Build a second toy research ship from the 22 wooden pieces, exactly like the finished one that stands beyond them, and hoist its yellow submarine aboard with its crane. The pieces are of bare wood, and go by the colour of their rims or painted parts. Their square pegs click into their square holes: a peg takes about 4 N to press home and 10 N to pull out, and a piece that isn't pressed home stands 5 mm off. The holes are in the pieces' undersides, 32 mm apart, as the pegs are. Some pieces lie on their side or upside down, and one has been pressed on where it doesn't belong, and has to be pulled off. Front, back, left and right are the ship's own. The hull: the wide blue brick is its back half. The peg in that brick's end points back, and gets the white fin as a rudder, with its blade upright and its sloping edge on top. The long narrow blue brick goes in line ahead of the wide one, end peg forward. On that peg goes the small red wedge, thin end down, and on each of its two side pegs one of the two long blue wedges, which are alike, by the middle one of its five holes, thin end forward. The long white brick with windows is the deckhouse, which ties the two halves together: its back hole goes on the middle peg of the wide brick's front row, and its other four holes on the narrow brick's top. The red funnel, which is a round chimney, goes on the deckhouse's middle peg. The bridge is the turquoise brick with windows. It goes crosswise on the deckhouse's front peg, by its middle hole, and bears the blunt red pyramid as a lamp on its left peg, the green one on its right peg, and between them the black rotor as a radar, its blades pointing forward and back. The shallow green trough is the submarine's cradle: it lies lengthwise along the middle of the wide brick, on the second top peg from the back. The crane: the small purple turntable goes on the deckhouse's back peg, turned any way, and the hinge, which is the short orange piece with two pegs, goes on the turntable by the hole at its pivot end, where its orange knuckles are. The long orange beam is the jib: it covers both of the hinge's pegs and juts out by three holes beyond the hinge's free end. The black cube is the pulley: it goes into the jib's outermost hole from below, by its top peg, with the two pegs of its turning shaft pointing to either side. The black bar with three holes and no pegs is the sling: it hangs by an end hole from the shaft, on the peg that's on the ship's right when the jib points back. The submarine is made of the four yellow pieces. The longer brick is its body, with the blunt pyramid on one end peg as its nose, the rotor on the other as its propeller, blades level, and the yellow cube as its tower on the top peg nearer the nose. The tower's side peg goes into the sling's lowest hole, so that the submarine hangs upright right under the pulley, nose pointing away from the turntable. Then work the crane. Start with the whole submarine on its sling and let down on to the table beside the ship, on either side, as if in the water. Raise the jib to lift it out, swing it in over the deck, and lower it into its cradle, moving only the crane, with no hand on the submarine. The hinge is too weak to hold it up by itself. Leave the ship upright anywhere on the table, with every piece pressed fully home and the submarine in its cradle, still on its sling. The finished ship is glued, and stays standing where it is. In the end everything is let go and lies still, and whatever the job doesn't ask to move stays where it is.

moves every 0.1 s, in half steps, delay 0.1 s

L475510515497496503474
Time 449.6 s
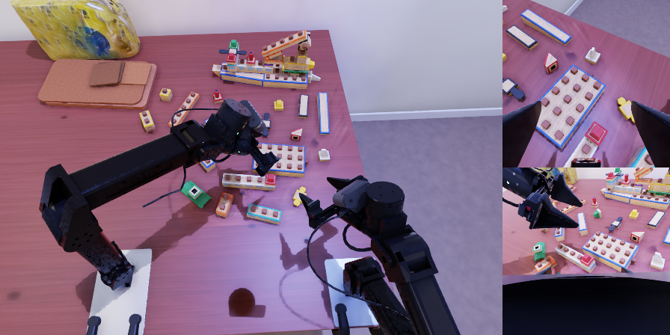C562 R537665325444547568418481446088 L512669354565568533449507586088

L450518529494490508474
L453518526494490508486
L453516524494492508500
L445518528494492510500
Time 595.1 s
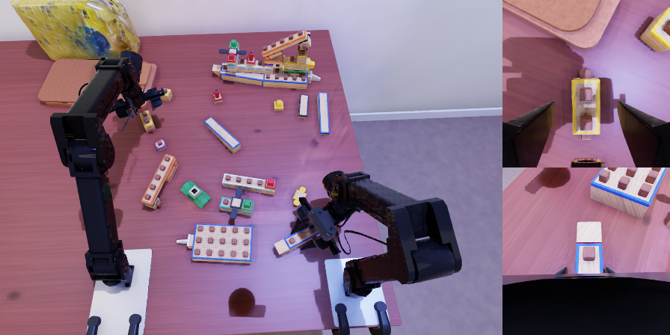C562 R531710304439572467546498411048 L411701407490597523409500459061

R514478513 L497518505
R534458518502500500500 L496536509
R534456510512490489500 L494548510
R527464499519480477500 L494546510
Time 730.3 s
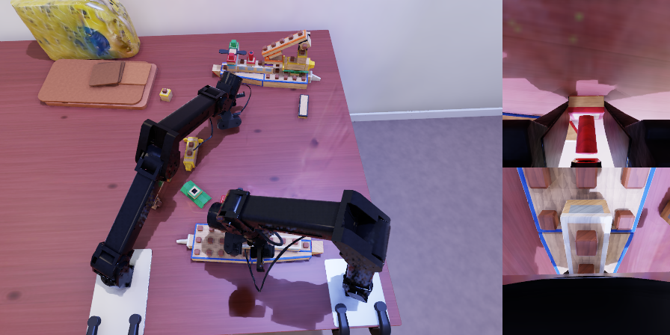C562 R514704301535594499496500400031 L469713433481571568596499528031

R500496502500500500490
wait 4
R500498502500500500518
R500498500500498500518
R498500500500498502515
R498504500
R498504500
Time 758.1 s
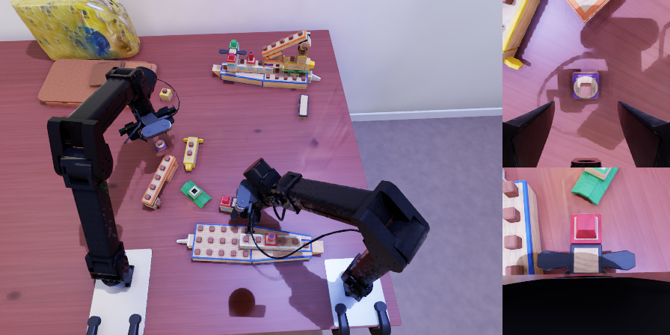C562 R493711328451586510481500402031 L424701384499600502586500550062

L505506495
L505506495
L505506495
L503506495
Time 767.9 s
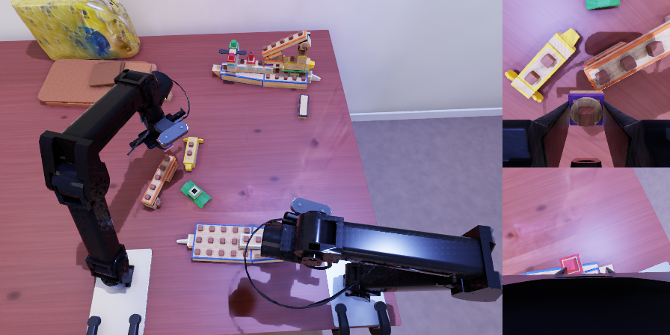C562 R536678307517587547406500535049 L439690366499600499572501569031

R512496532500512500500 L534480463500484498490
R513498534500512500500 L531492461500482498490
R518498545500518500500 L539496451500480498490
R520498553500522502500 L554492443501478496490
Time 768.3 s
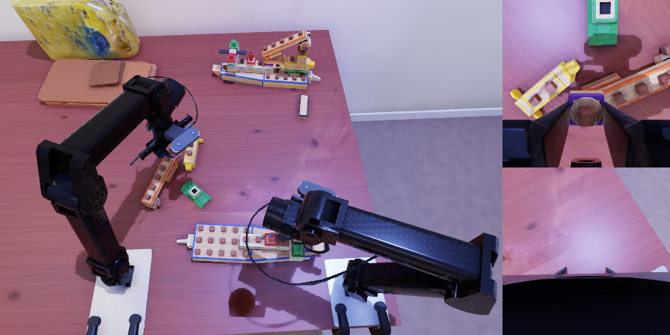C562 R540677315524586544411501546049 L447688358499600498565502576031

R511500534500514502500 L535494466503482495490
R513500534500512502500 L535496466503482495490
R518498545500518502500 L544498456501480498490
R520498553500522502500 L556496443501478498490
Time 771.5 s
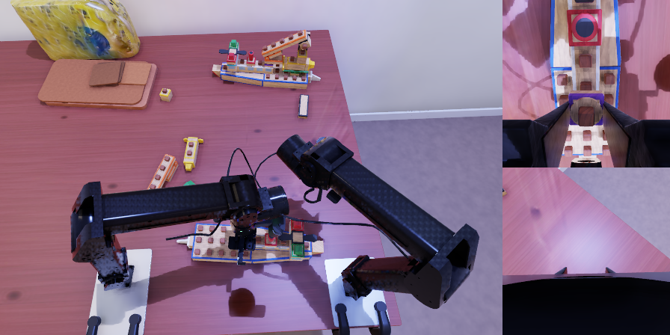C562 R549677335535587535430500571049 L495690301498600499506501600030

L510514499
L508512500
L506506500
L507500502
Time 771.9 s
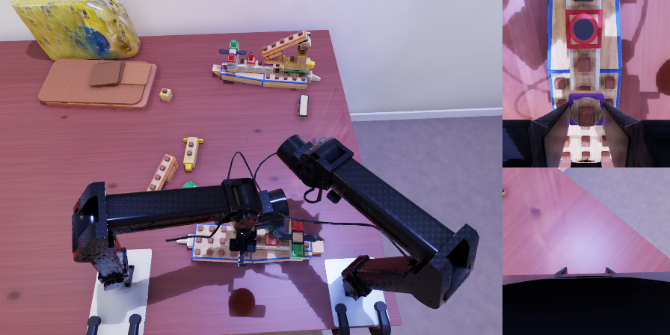C562 R549677335535587535430500571049 L495692301499600499505501600030

L507498502
L506500500
L506498500
L506498500
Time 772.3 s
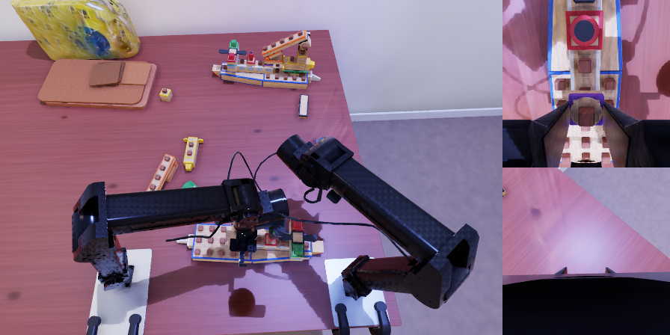C562 R549677335535587535430500571049 L496692301499600499505501600030

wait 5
L500502500
hold
L500506500
L498508500
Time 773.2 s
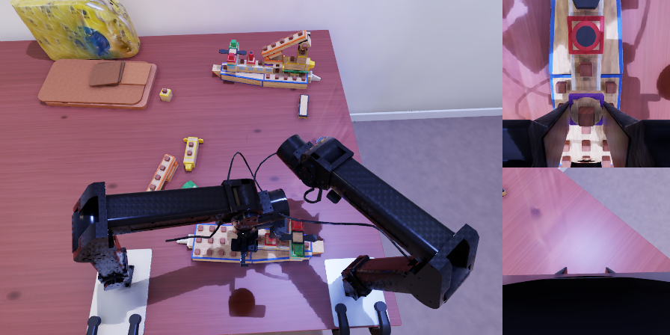C562 R549677335535587535430500571049 L497693301500600500504500600030

L498510500
L498512500
L498512499
L498512499
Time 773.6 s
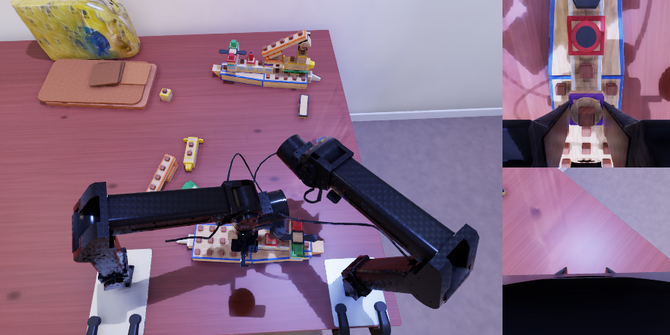C562 R549677335535587535430500571049 L497694301501600500504500600030

L498516499
L498520499
L494524500497498505490
L491528498498498507490
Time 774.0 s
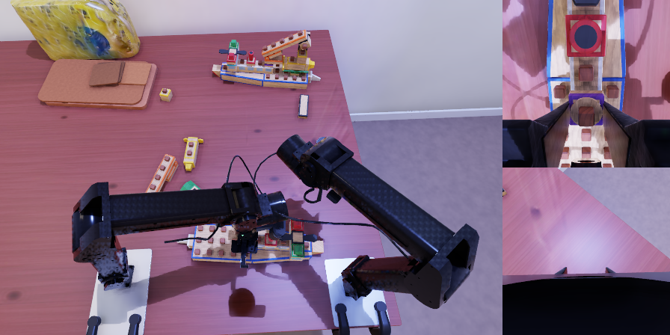C562 R549677335535587535430500571049 L497696301501600500504500600030

L489530497498498509490
L487532497496500509490
L487526497498500509490
L487526497498500509490
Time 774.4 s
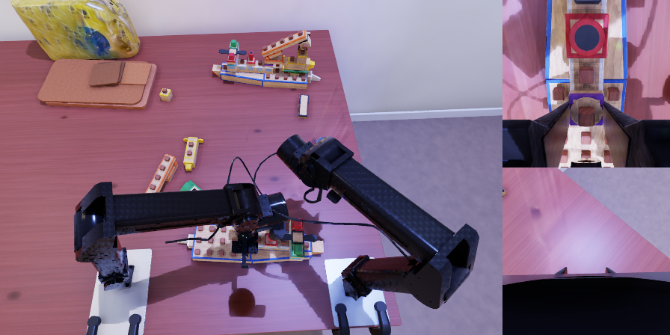C562 R549677335535587535430500571049 L497697301500600500504500600031

L491516498498500507490
L496506499499500502490
L498500499
L500496500500500500490
L498498500
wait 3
L498498499500500500520
L498498500500500500520
L498498500498500500516
hold
hold
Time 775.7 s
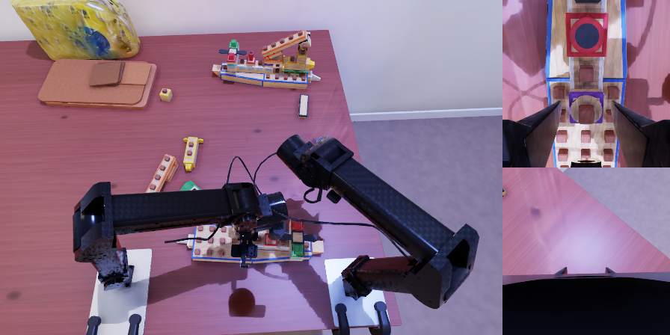C562 R549677335535587535430500571049 L496697301501600499503501600049

hold
hold
L502476500
L500450502502498500500
L481456515504484493500
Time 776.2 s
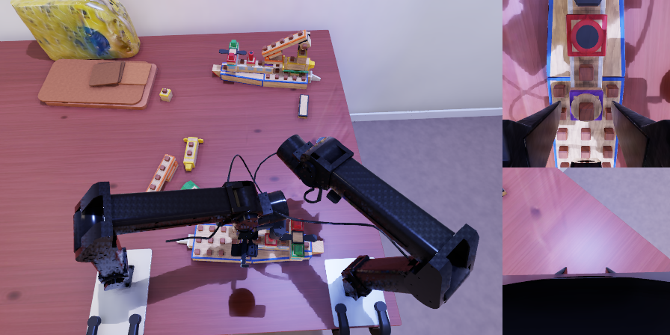C562 R549677335535587535430500571049 L497693301501600499504501600049

L461472526507472486500
L446494540508464483500
L448506546510464481500
L468506535509476485500
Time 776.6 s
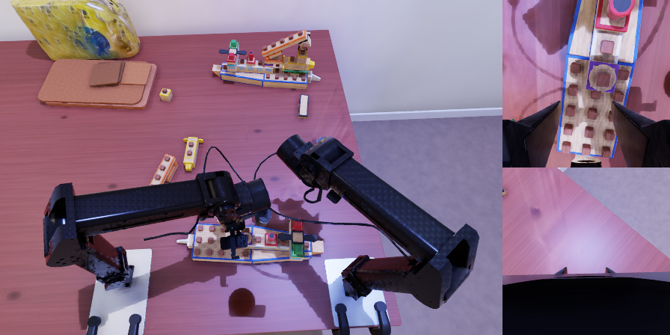C562 R549677335535587535430500571049 L489690306509600503487498599049

L468506535509476485513
L457508542508472482513
L465506534507476486507
L468504535509476485500
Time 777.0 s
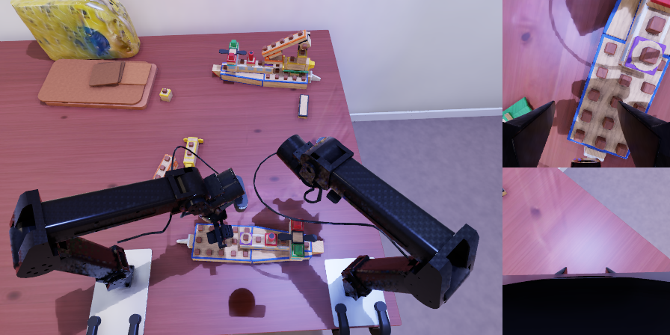C562 R549677335535587535430500571049 L480691313516598509471496596061

L457508542510472483500
L465504534507478486500
L467504533507478486500
L457508542508472482500
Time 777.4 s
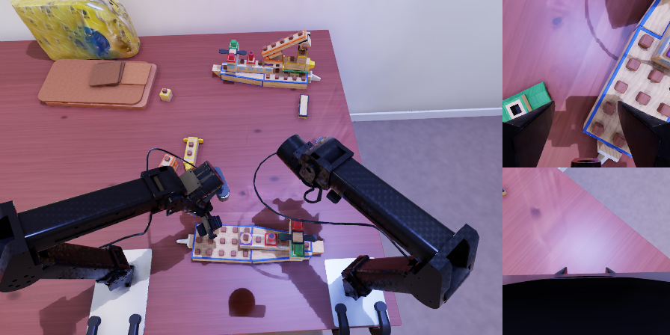C562 R549677335535587535430500571049 L472693319523596516455496589062

L465504534507478486500
L467502533509478485500
L458506539510474483500
L463504534509478485500
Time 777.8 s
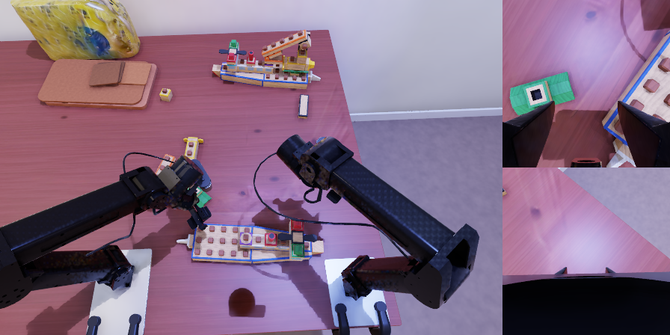C562 R549677335535587535430500571049 L463695326528593525440496580062

L472502530507482486500
L474502529507482486500
L472502528508484490500
L479500524508486490500
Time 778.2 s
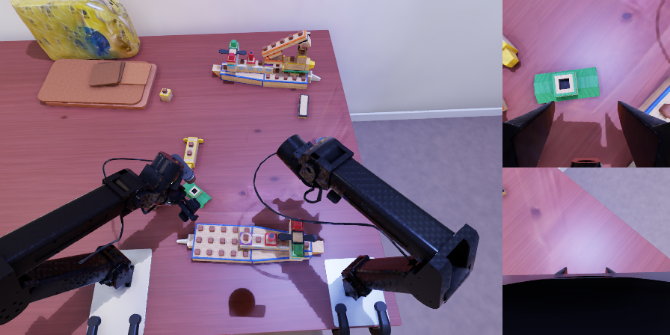C562 R549677335535587535430500571049 L457696331530590531430499572062

L488498517506492492500
L495504514505494495500
L500508515505494495500
L500510515503494495500
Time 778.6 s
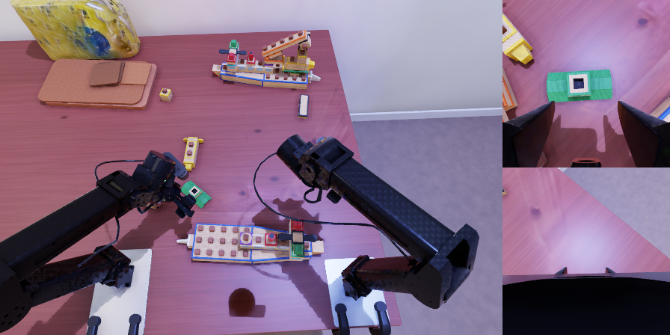C562 R549677335535587535430500571049 L455697333531589534427499569062

L501510514503494495500
L501510514505494495500
L500508515505494495500
L501504512503494495500
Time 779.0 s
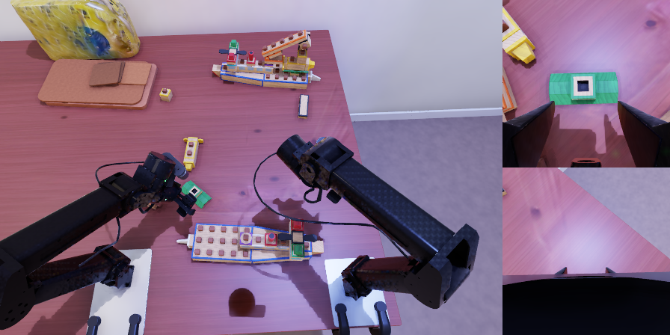C562 R549677335535587535430500571049 L454700335532588536425500566062

L502500508
L501498504
hold
hold
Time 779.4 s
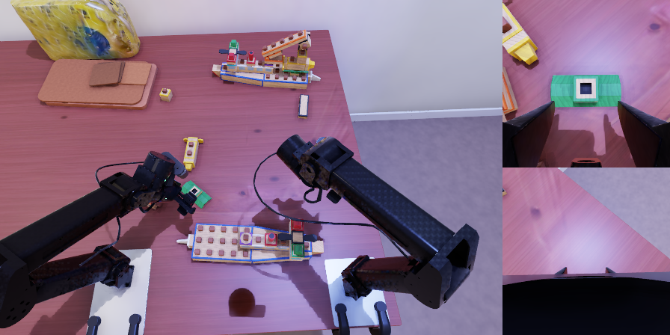C562 R549677335535587535430500571049 L455700336532587536424501565062

hold
hold
hold
hold
hold
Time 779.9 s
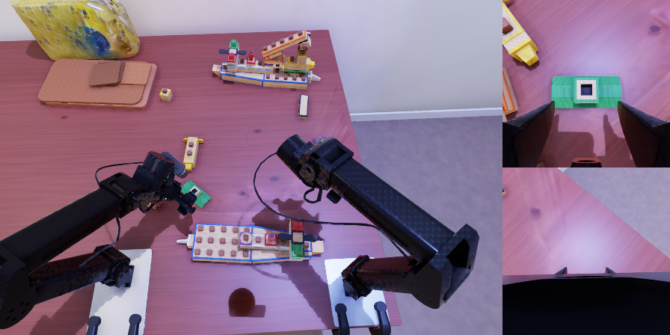C562 R549677335535587535430500571049 L455700336533587537424501565062

L506516507
L511530512
L511528512
L510520514
L509518512
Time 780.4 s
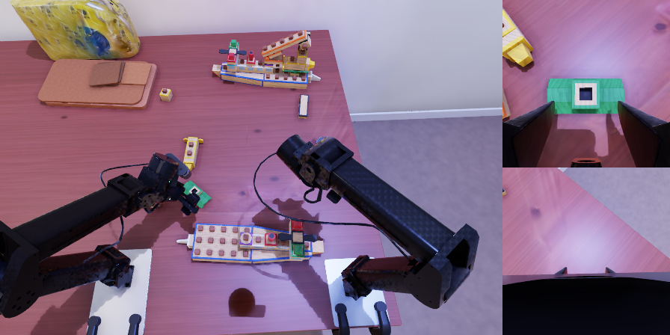C562 R549677335535587535430500571049 L456705338533587537424501565062

L508518508
L506514509
L504512507
L504512507
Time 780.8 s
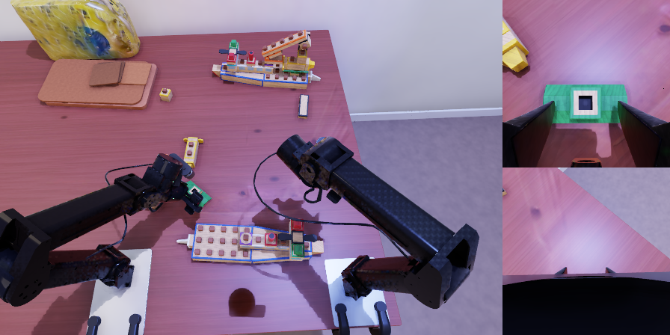C562 R549677335535587535430500571049 L458707339533587537424502565062

L504514507
L503512505
L503508503
L500504502
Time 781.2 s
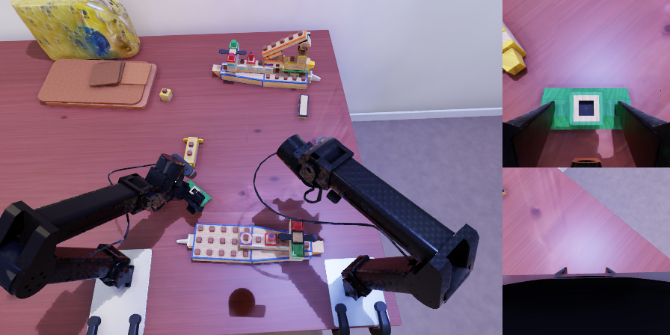C562 R549677335535587535430500571049 L459709340533587537424502565062

L500502500502500501460
L498502500502500501460
L498502500500500502460
L500500500500500502470
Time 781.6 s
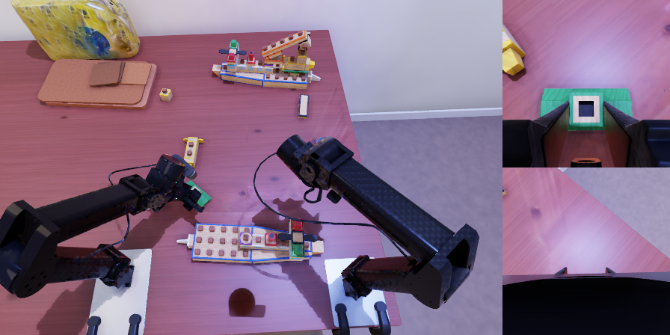C562 R549677335535587535430500571049 L459710340533587537424501565031

L500500500500500502470
L500500500500500500470
hold
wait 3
R494496501507494502522 L500472500
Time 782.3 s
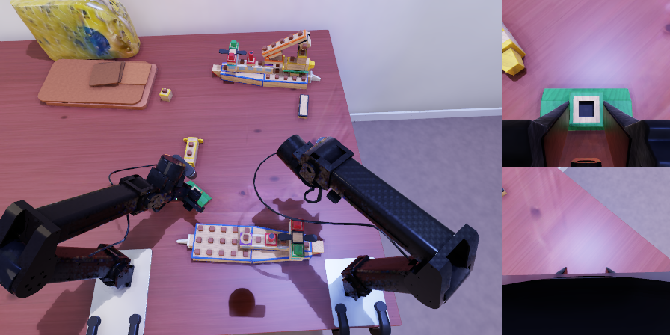C562 R549677335535587535430500571049 L458710340533587537424501565031

R488494501514488505522 L500442500498500499490
R483490504523482509511 L515436502483498492490
R479488507529478509500 L527450499468496487490
R476486510534476510500 L540464496459494484490
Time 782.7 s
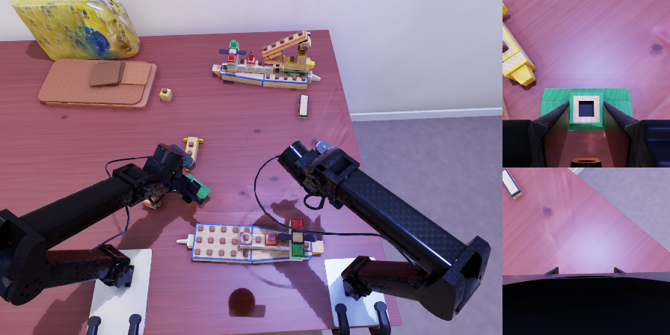C562 R546676335526583548424487564070 L461699342536588531423509563031

R474484511534476510500 L549468498456494482490
R474482513534476510500 L553468499456494482490
R474482513535474510500 L556466500458494482490
R474482511535474510500 L556466500458494482490
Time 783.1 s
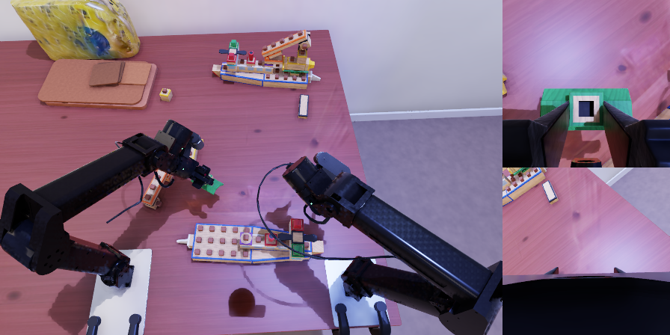C562 R542674335511573568417469546070 L471692344545589510423533554031

R474480511536474512500 L556466500458494482490
R472480511534476512500 L553466499456494482490
R471478509534476512500 L553464499456494482490
R471476507536474512500 L554464501456494482490
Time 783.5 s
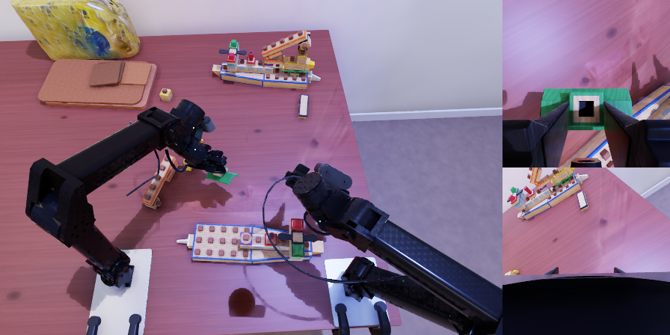C562 R537672336494557582414455525070 L482685346555583490425553540031

R471476507536474512500 L556464500456494482490
R467476508536474513500 L555464498456494482490
R467474506536472513500 L555462498456494482490
R466472504536472513500 L556460500456494482490
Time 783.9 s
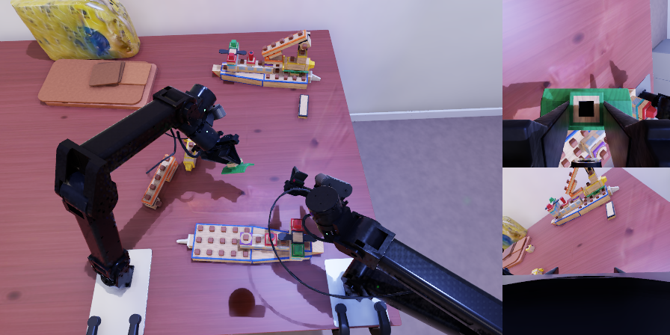C562 R532670337477538590416446501070 L493678348564572474431569521031

R468470504536472513500 L556462500456494482490
R468470504536472513500 L555462498456494482490
R470468503536472513500 L555462498456496482490
R478472502525480510500 L534474497470498487490
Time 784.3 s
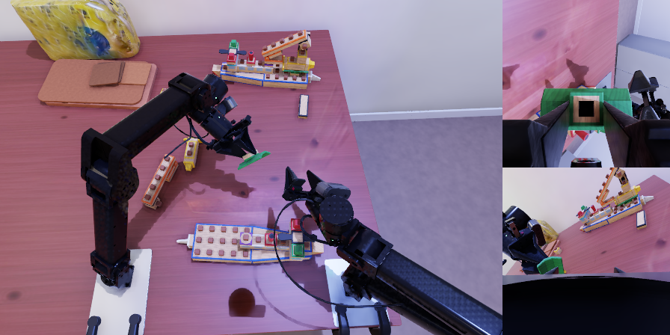C562 R528668338461517590422442477070 L503671350573556461439579500031

R479474499523482509500 L528478497473498490490
R482480501523484509500 L531478500475496490490
R484482500522484507500 L533478500474496488490
R487478499520486507500 L526484497479498491490
